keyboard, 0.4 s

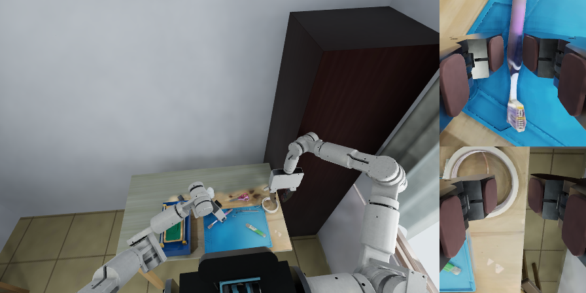R 306 1192 659, 0 100 0, 100 0 5, 45. L -36 1242 581, 20 97 16, 64 0 -77, 32. Camera 1257, -2 74 68, 100 3 0

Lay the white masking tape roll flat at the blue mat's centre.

R> x4 L> r5 z3
